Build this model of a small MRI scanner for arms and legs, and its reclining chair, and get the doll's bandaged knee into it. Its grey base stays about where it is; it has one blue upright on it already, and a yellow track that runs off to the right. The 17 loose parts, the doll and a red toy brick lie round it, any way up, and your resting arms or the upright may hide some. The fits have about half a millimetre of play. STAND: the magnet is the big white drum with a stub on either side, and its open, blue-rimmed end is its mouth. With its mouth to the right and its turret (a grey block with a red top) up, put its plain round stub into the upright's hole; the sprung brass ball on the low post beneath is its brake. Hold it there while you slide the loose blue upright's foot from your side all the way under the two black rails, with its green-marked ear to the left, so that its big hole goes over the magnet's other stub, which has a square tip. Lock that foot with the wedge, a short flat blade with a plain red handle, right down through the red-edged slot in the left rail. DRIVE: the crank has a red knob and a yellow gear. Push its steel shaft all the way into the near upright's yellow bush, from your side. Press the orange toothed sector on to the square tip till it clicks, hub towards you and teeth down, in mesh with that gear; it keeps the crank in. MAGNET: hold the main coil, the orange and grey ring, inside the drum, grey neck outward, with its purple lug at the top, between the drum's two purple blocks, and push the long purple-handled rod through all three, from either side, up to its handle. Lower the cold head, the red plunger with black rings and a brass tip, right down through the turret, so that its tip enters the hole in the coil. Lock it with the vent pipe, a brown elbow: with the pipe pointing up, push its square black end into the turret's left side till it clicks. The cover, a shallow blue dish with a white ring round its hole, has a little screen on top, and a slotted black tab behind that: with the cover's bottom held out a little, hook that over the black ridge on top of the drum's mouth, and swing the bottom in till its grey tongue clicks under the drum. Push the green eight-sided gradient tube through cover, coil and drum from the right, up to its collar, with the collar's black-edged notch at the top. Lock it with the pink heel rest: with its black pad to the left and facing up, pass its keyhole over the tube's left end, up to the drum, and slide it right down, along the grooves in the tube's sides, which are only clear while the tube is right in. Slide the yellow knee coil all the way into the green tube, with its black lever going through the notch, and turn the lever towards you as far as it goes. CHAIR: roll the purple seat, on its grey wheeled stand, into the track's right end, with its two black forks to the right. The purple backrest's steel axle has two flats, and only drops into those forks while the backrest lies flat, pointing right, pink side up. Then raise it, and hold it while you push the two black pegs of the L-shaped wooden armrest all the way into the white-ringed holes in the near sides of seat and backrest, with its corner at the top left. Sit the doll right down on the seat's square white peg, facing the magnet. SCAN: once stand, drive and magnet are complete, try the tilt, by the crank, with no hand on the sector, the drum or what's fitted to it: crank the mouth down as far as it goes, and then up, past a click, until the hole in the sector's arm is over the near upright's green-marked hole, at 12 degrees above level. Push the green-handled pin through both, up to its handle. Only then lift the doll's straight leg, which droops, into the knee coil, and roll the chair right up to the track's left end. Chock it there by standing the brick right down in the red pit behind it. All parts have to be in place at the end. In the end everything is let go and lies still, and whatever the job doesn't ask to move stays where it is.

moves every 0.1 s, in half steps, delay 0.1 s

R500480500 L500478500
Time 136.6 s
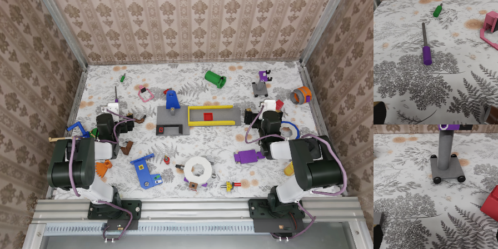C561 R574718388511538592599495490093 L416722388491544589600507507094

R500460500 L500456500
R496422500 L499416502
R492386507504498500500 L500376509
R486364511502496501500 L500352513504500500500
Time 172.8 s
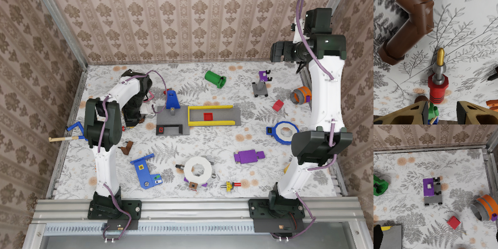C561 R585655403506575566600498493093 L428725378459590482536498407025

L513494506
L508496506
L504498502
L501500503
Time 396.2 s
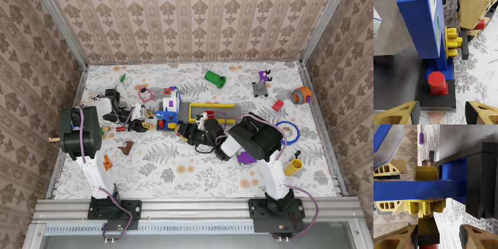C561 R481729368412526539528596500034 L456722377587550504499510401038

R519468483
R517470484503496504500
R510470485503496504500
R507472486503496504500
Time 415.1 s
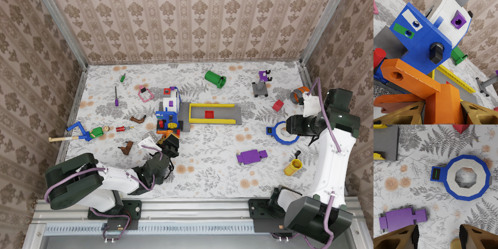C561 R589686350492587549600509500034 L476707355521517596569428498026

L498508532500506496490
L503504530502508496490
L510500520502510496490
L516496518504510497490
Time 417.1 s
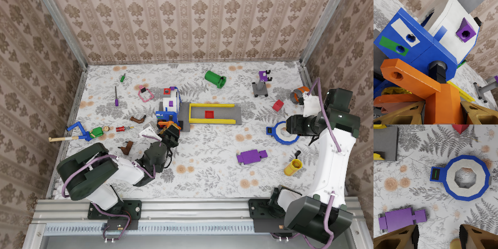C561 R589686350492587549600509500034 L477707365525516596567426495026

L495506497
L496506498
L496506498
L496504498
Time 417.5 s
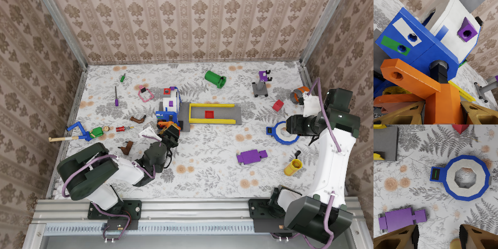C561 R589686350492587549600509500034 L477708365525516596567426495026

L498504499
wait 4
L501502503497502501490
L502502505
L501502507
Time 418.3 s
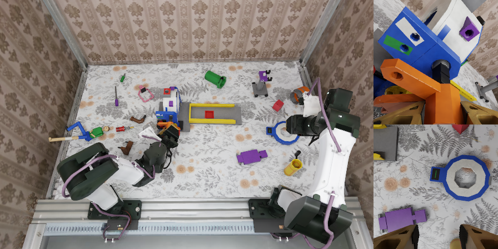C561 R589686350492587549600509500034 L476708365524517596567426496026

L503502508
L505502509
L508502506
L509500504
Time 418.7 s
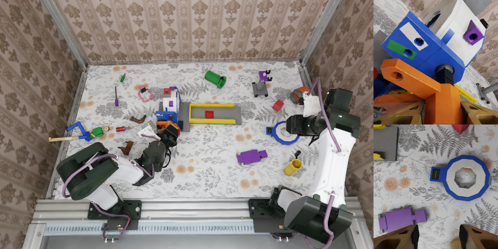C561 R589686350492587549600509500034 L475708366524517596567426496026

L510498502
L509498504
L509498504
L509496504
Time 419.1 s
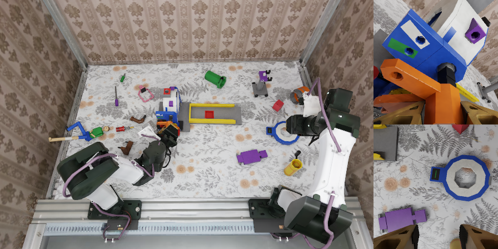C561 R589686350492587549600509500034 L476709366525518595567426496026

L507496503
L505496503
hold
hold
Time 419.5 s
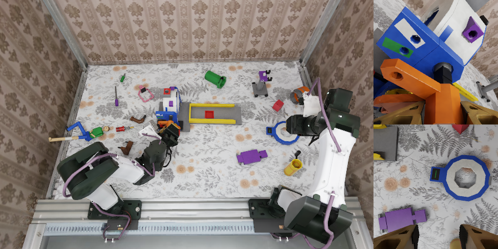C561 R589686350492587549600509500034 L477709366525518595567426496026

hold
L501498503
L500498504
L501500507
L499500506
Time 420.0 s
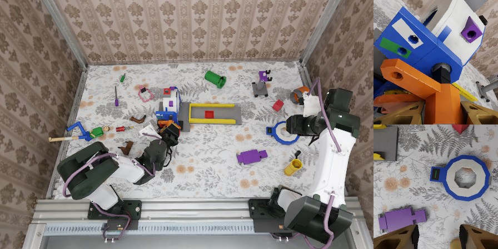C561 R589686350492587549600509500034 L477708367525518595567426496026

L498500508
L500498509
L499498506
hold
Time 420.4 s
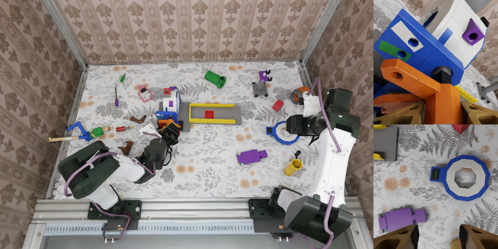C561 R589686350492587549600509500034 L477708368525518595567426496026

hold
hold
L498500504
L500500504
L500500504
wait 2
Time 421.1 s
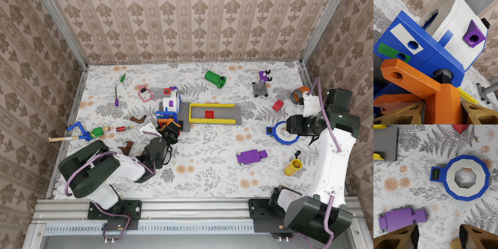C561 R589686350492587549600509500034 L477708369525518595567426496026

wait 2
L500500500501500498490
L501500498500500496490
L501500498501500494490
L501500498500500491490
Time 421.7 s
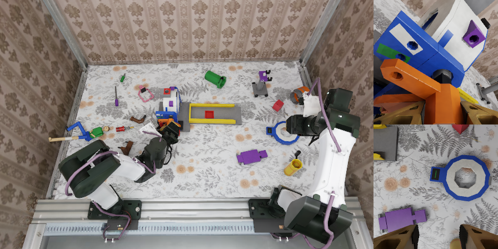C561 R589686350492587549600509500034 L477708369525518595567426496026

L501500498499500488490
L499500497500500487490
L499500497499500488490
L500500496500502491490
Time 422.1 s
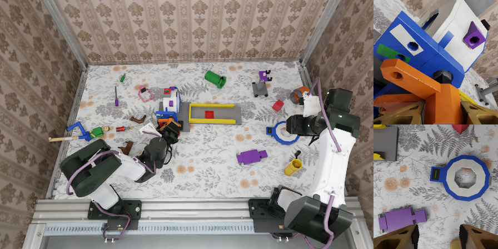C561 R589686350492587549600509500034 L477708369525517595566425496026

L500500496499502493490
L500500496499502493490
L500500496499502493490
L500500496498502495490
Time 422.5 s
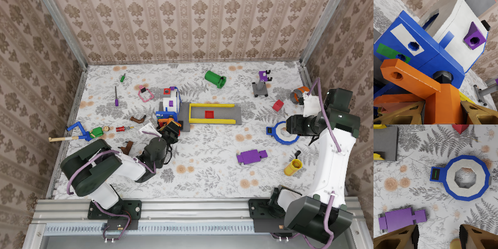C561 R589686350492587549600509500034 L477708369525517595564423496026

L500500496
L500500496
L500500496
hold
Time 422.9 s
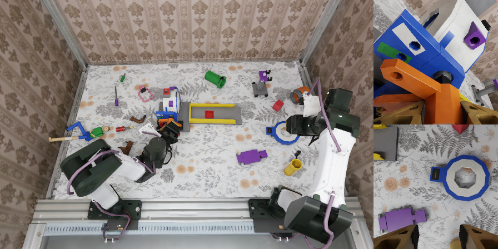C561 R589686350492587549600509500034 L477708369526517595562422497026

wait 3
L500502504501500503490
L501500512
L501500512503498504490
L503500517
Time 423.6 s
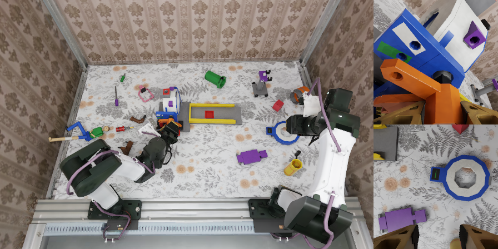C561 R589686350492587549600509500034 L477708369527517595562422496026

L503500521502498505490
L503500526502498505490
L504500529502496505490
L505500527502496505490
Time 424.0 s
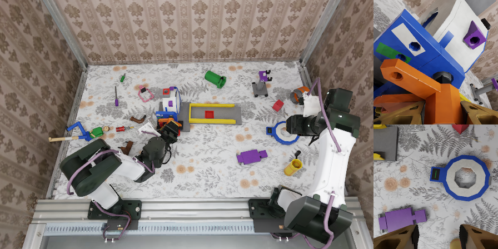C561 R589686350492587549600509500034 L477708370528517595562422496026

L504500524502496505490
L505500522502496505490
L504500520502496505490
L504500520502496505490
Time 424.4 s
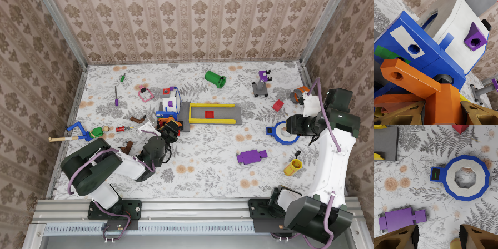C561 R589686350492587549600509500034 L477708370528516595562422496026

L504500520502496505490
L504500515
L504500506
hold
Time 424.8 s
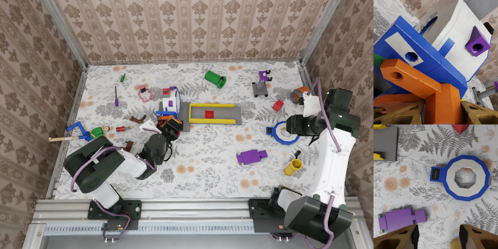C561 R589686350492587549600509500034 L477708372526516595563422496026

hold
L500500504
L502500505501498503490
L505500504502500505490
L505500503501500507490
L505500503500500509490
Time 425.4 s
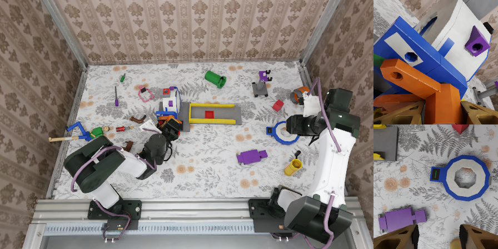C561 R589686350492587549600509500034 L477708372526516595564423496026

L506500501500500509490
L505500503500500509490
L505500503499498511490
L503500504501498512490
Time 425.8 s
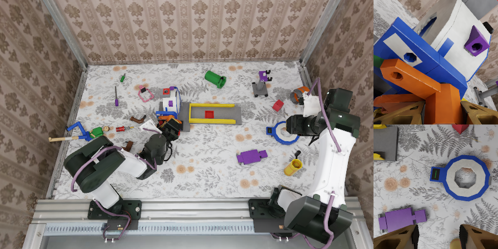C561 R589686350492587549600509500034 L477708372526516595565424495026

L503500504500500513490
L503500504500500513490
L503500504500500513490
L504500502499500515490
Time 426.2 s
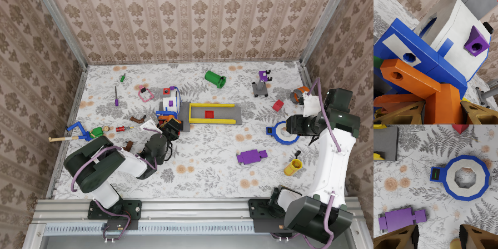C561 R589686350492587549600509500034 L477708373525516595566425496026

L504500502499500515490
L504500502500500513490
L504500502498500513490
L504500502499500511490
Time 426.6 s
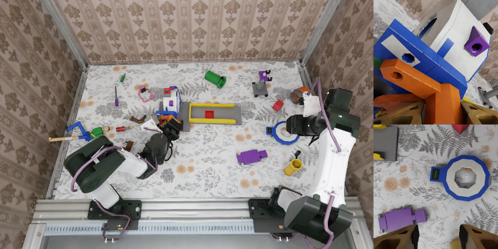C561 R589686350492587549600509500034 L477708373524517596568427496026

L504500502499500511490
L502500501500500509490
L502500501498500508490
L502500501498500508522
L504500502498500508522
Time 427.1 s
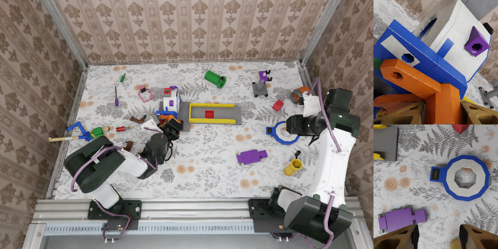C561 R589686350492587549600509500034 L477708373524517596569428496028

L502500501498500508520
hold
hold
L499496497
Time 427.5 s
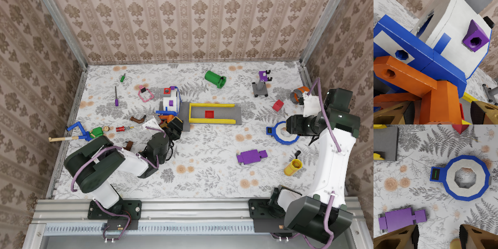C561 R589686350492587549600509500034 L478709373524519595572431496047

L497490488
L496486476
L493484468
L487490463
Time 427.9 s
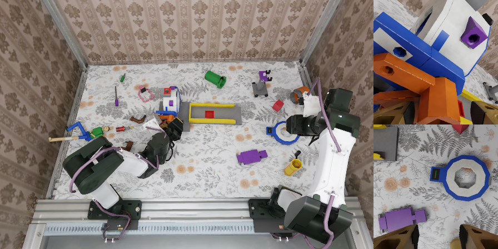C561 R589686350492587549600509500034 L479707371526518595571430494047

L480502468
L480504473
L481504475
L480504473
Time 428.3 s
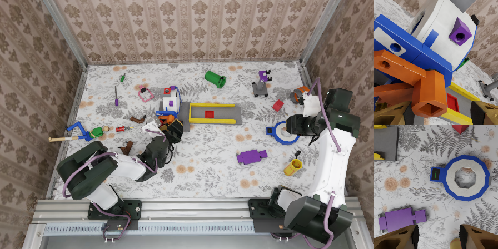C561 R589686350492587549600509500034 L479706369526518595572431494047

L481504471
L481504471
L481506475
L480508482
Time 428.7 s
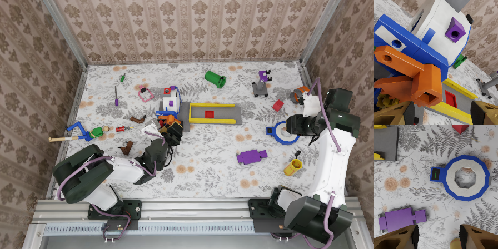C561 R589686350492587549600509500034 L478705366526518595572431493047

L480512486
L483512490
L484512488
L484512488
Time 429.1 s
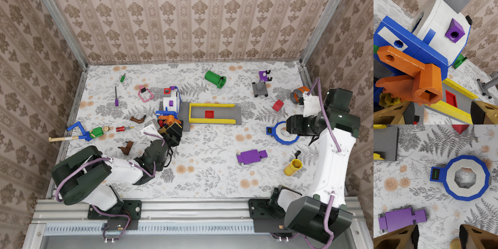C561 R589686350492587549600509500034 L478705365525518595572431494047

L486508491
L493502497
hold
hold
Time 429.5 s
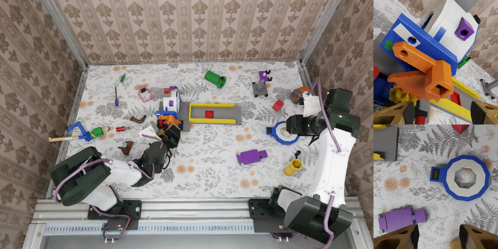C561 R589686350492587549600509500034 L476707364524519595572431496047

hold
hold
R505510513502508501509
R509518528504516500509
R519530549509530500519
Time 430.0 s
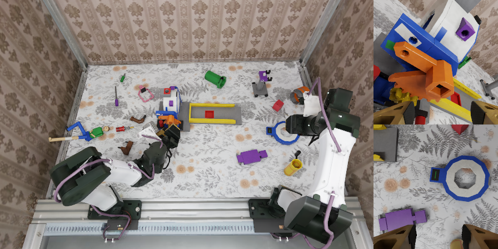C561 R589686350493586550600509499040 L476707364523519595572431496047

R527542564511540501515
R537546575513548500523
R544544585517554497516
R547540589520558496523
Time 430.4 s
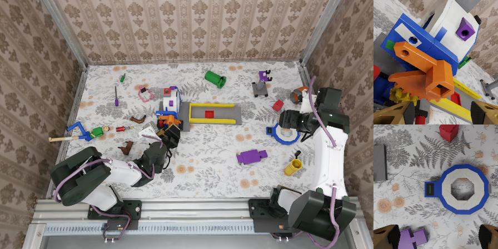C561 R591693358500585553598511483069 L476707364523519595572431496047

R548538589521560497516
R552536591524560496510
R553534589524560496500
R551534588525560494500
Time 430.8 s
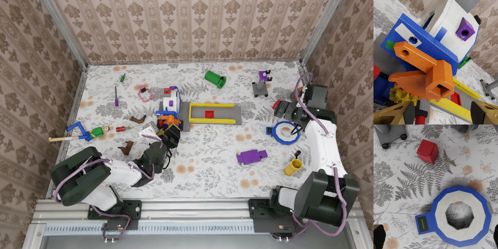C561 R596701370514582555591512459089 L476707364523519595572431496047

R550534586525560494500
R549534583525562494500
R550534581523562493500
R552530582525562494500
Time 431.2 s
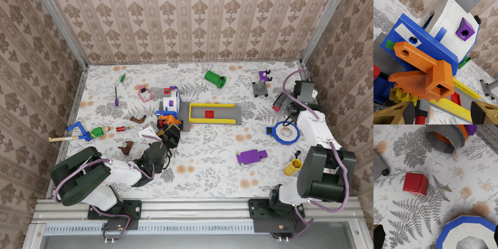C561 R601709382529579554577514438090 L476707364523519595572431496047

R551516584526558492500
R543492569527546491500
R537486562527540491500
R531490550521536492500
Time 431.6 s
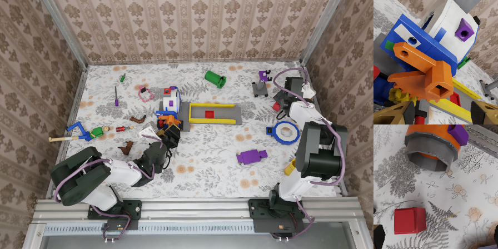C561 R606717392543576550560517422090 L476707364524518595572430496047

R530498549517534492500
R525502541514530493500
R520496527512522493500
R517494524510518494500
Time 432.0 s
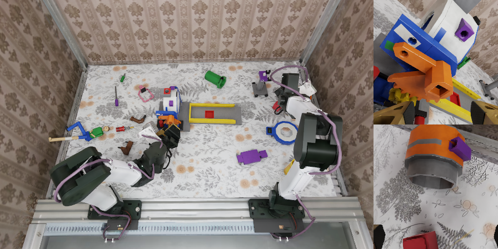C561 R609718398550572548549522416090 L476707364524518595572430496047

R517494524508516493500
R517496526508516493500
R514500522506516492500
R514502522506516492500
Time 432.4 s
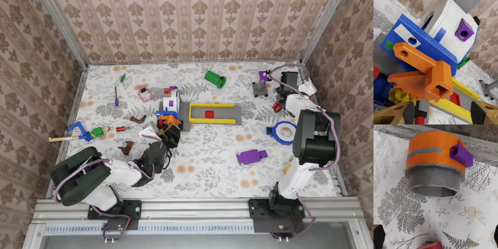C561 R610719400553571546544524413090 L476707364524518595572430496047

R514500522506516492500
R514498518505512494500
R512494512505510494500
R509492509503506493500
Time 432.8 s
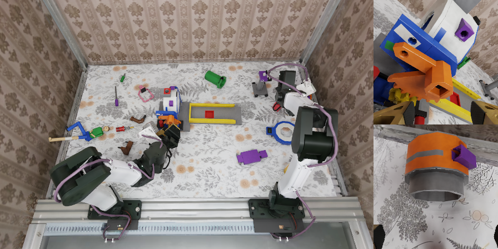C561 R611720402555570545540525412090 L476707364524518595572430496047

R509492509503506493500
R509492509503506493500
R509492509503506493500
R506494507503504495500
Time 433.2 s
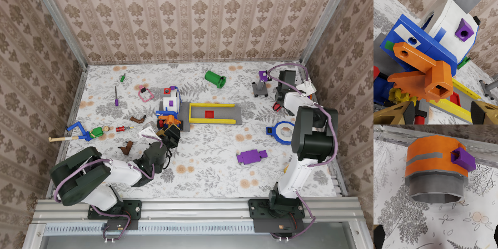C561 R612720403556569545539525411090 L476707364524518595572430496047

R503498504
hold
hold
hold
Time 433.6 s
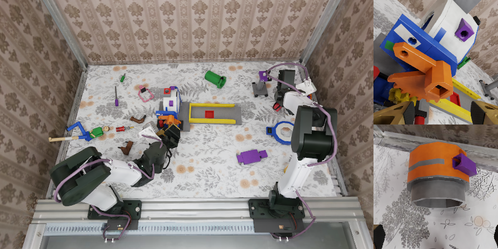C561 R612719403559568544538525411090 L476707364524518595572430496047

hold
hold
R512512508
R524522514500502500500
R533532518
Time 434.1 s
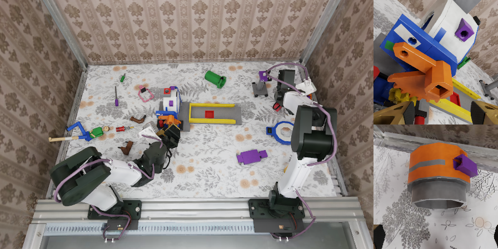C561 R612720404559568544538525411090 L476707364524518595572430496047

R536532517
R532520511
R527512513
R520510514
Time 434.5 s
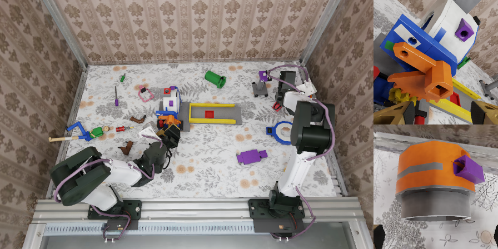C561 R616725406560568543536525410090 L476707364524518595572430496047

R517514515
R517518510
R518518509497494501500
R518516509497494501500
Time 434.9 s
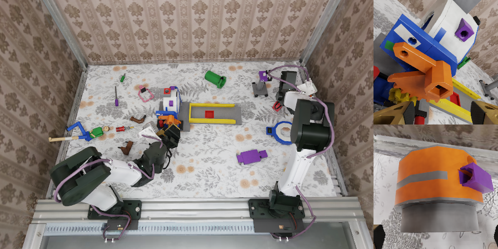C561 R618727408561567543536525410090 L476707364524518595572430496047

R517514510499494502500
R514512509498494504500
R508508506498494504500
R505506503498494504500
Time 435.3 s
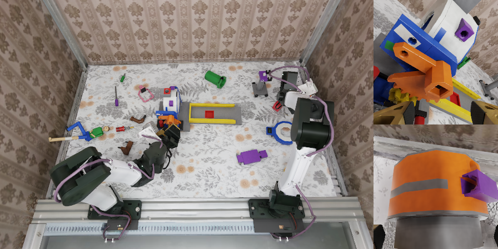C561 R620728409561566543536525410090 L476707364524518595572430496047

R504506502498494504500
R504506502498494504500
R504506500498494504500
R503506499498496504500
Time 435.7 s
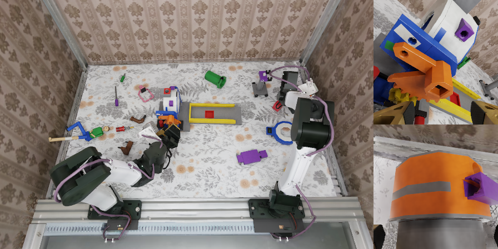C561 R621728410560567544537525411090 L476707364524518595572430496047

R501506498
R498504499
R498504499
hold
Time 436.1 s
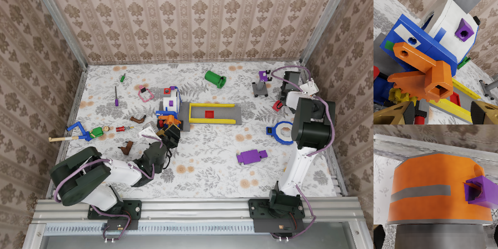C561 R621729410559567544538526411090 L476707364524518595572430496047

R501504498
hold
hold
hold
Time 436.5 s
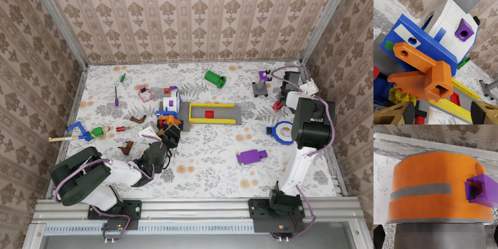C561 R621729410559568544538526411090 L476707364524518595572430496047

hold
hold
R501500498498500499460
R501500498498500499460
R501500498498500499460
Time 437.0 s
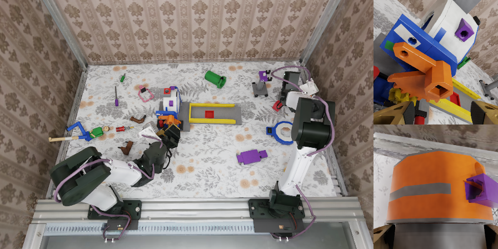C561 R621729410559567544538526411068 L476707364524518595572430496047

R501500498498500499460
R501500498498500499460
R501500498498500499460
hold
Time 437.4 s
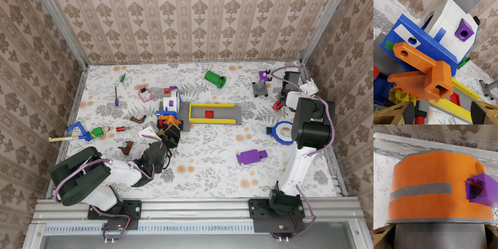C561 R621729410559567544538525411066 L476707364524518595572430496047

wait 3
R501472498 L491492500499502502500
R500444496 L480484500496502505500
R482426487494488495490 L468472498491502509500
R466406479489476490490 L461474495486504515500
R449388472486466487490 L453482496481506522500
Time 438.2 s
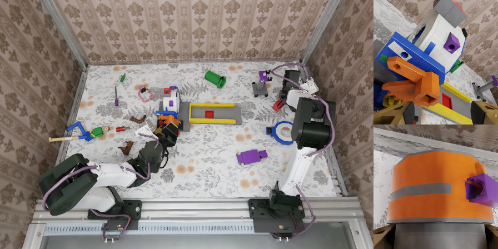C561 R620728408558570541540519410066 L473700363525516595569428494047

R440380467485458484490 L454488494476508526500
R431392463482452482490 L454486494473510529500
R428412455475450482490 L453482491472510531500
R431430450471450482490 L444484487468512534500
